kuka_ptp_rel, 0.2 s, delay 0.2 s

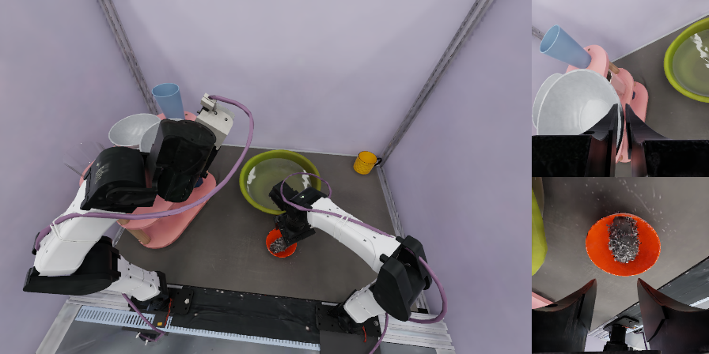R joints 45 90 74 -67 9 105, 216 -82 125, 16 -3 -99, -86 -50 -13, 51. L joints -61 85 125 -72 -59 4, 263 147 473, 96 3 -28, -12 -86 -49, 7. Camera -87 -35 827, 62 4 -79, 9 -100 2

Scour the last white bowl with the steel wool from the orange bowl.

R: GRIP(51.5)
L: PTP_REL {A1 8.13, A2 -0.24, A3 2.37, A4 1.08, A5 6.83, A6 4.46}
L: GRIP(0.0)
